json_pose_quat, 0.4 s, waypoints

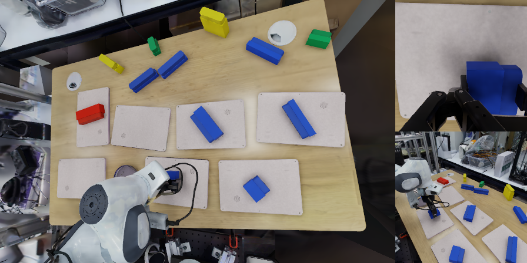R 337 88 47, -1 -1 -100, -2 100 -1, 55. Camera 459 -199 700, 9 28 -95, 7 -96 -28
{"arm": {"position": [0.337, 0.088, 0.047], "rotation": [0.007, 0.011, -1.000, 0.007], "gripper": 0.055}}

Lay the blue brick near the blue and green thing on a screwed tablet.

{"arm": {"position": [0.333, 0.085, 0.046], "rotation": [0.003, 0.013, -1.000, 0.001], "gripper": 0.016}}
